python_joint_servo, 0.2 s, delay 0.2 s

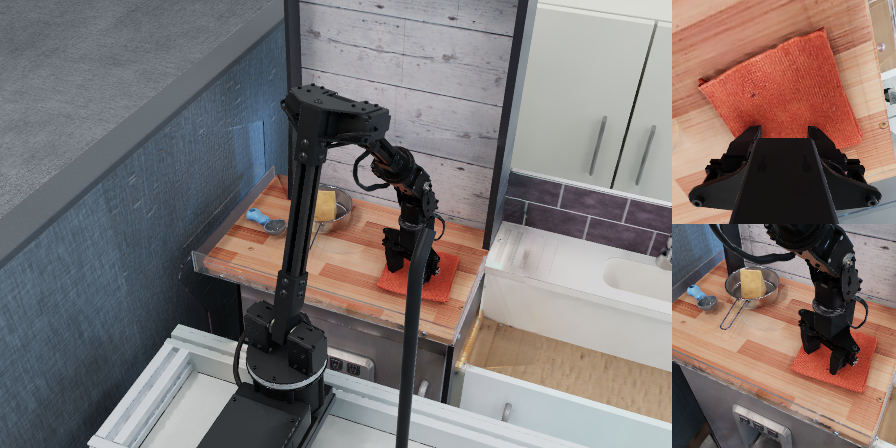R joints -11 16 32 2 38 8, 282 -55 20, 2 0 -100, -35 -94 0, 40. Camera -516 -294 767, 72 32 -62, 40 -92 -1
arm.servo_j([-0.200, 0.281, 0.566, 0.028, 0.655, 0.134])
arm.gripper.move(0.040)

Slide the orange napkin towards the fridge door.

arm.servo_j([-0.193, 0.268, 0.581, 0.023, 0.639, 0.142])
arm.gripper.move(0.041)
